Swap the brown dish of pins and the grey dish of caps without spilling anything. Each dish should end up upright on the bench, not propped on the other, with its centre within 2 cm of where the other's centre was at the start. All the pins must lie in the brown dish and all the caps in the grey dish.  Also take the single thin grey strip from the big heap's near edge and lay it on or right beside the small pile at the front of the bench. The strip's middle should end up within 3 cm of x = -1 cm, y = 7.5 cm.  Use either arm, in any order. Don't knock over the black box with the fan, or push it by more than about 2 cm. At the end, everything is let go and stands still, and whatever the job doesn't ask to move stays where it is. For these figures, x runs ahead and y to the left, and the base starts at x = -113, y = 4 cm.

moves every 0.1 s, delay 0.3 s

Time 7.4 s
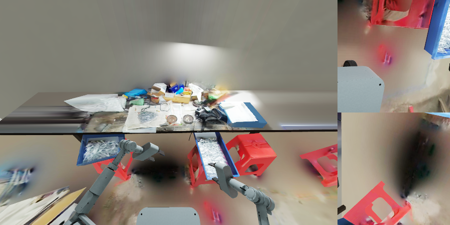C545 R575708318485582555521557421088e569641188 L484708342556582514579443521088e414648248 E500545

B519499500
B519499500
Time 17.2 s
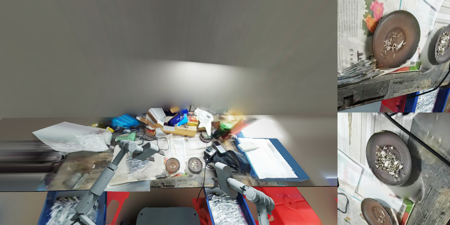C545 R575708318485582555521557421088e569641188 L484708342556582514579443521088e414648248 E500545

B520498500
B520498500
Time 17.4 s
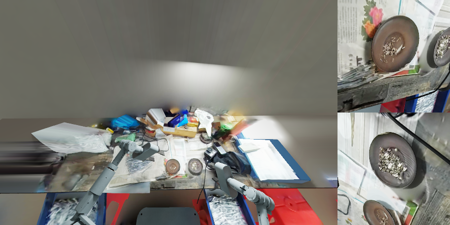C545 R575708318485582555521557421088e569641188 L484708342556582514579443521088e414648248 E500545

B515499500
B510499500
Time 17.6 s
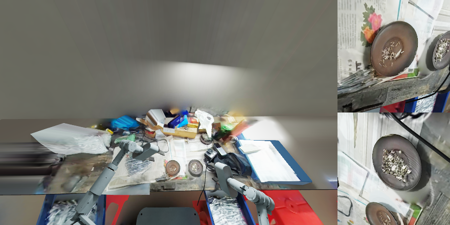C545 R575708318485582555521557421088e569641188 L484708342556582514579443521088e414648248 E500545

hold
hold
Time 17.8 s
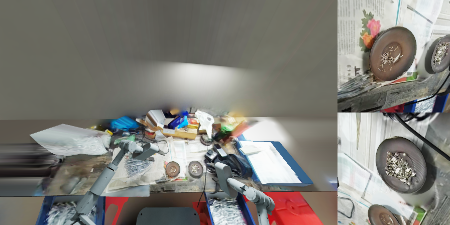C545 R575708318485582555521557421088e569641188 L484708342556582514579443521088e414648247 E500545

hold
hold
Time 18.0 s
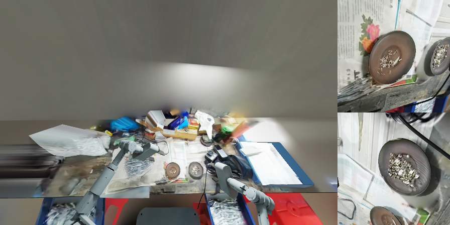C545 R575708318485582555521557421088e569641188 L484708342556582514579443521088e414648248 E500545

hold
R497505499502500501493 L501504496501499499493
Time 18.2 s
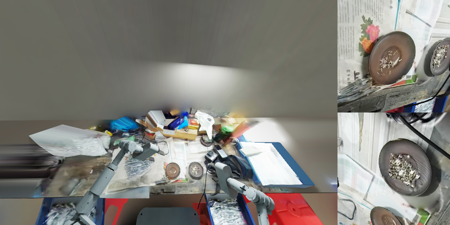C545 R575708318485582555521557421088e569641188 L484708342556582514579443521088e414648248 E500545

R494509497503500501493 L502509491501499498493
R486521490505500502476e518496477 L505521480501500495476e482506480
R480529486508499503478e525494470 L507529473502500492478e476507473
R477538479509498503466 L506537465502500491467
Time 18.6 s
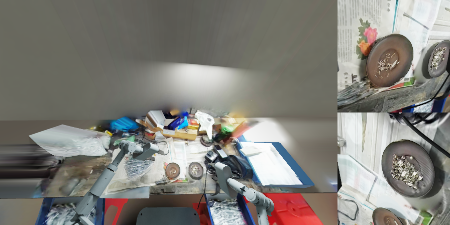C545 R575708318485581557521559422084e569641188 L484708343556581516578442521084e414648247 E500545

R474540480510500503472 L509540462502500489472
R480537487506500502479 L510536472501500492479
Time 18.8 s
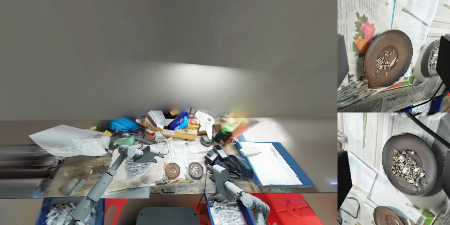C545 R572711318484578560520563424067e571640184 L486711340559579517576438520068e412650243 E500545

R486530497503499501488 L510530484500500496488
R493520505502499500495 L510520494500500499495e496500504
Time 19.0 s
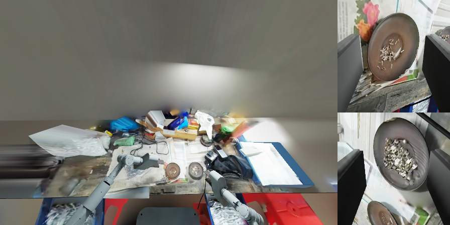C545 R566721313481571568519570431041e578639177 L488720331566572519570431517041e408651235 E500545

R495513507 L509514498e495500508
R498506504 L504507500
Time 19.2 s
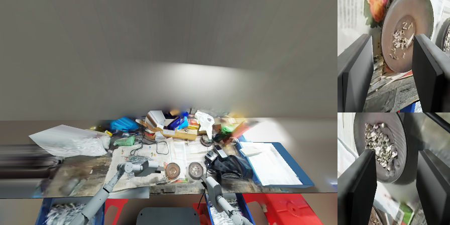C545 R562728310480570569518572433029e582638175 L489727325569570518568428518029e407652231 E500545

hold
hold
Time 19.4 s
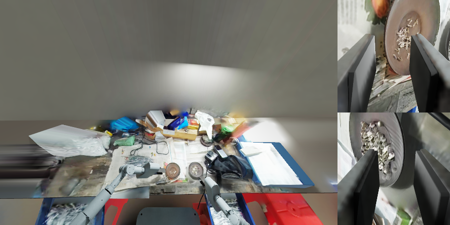C545 R560732312480568571518573435025e585640177 L492732325570569519566427518025e407652231 E500545

hold
R499505505499500500492 L504505501500500499491
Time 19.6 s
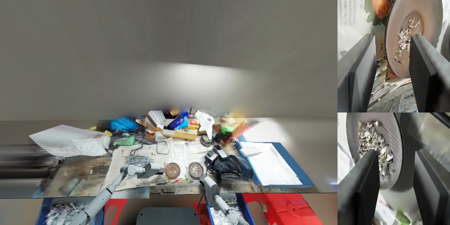C545 R560733312480568571518573435025e586641178 L493733324570569519566427518025e406652232 E500545

R498510508499500500492 L507510501500500499491
R498510509500500500494 L507510502500500500494
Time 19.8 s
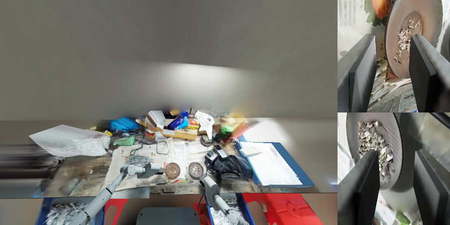C545 R560733312480568571518573435025e586641178 L493733325570569519566427518025e406652233 E500545

R499509508 L507508502
R498507508 L506506502e497499509
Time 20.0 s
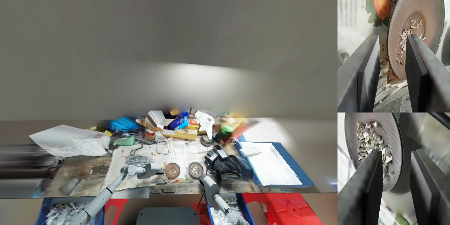C545 R560734313480568570518573434019e586642180 L493735325570568519566427517018e407651233 E500545

R498507507 L506506501e495499510
R499505504500500500494 L503506501500500500495
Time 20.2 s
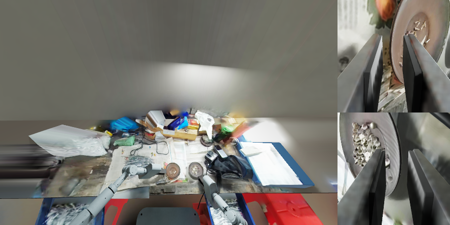C545 R559737315480569570518573434015e586643182 L495737325570568519566427518014e407651235 E500545

R500503503500500500494 L502504501500500500495
R500502502
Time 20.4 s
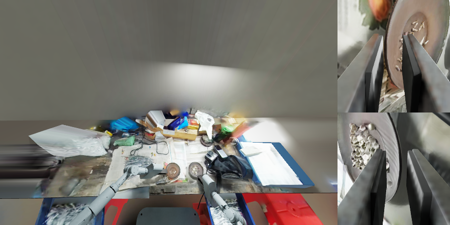C545 R559738317480569570518573434014e586644184 L497738325571568519566427517014e407651236 E500545

hold
hold
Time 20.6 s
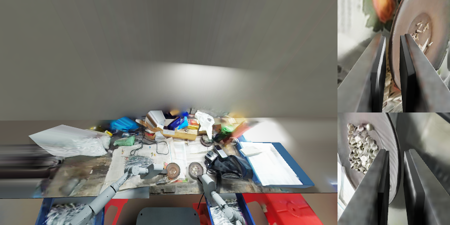C545 R559739317480569570518573434010e586644185 L497739325571568519566427518010e407651237 E500545

hold
hold
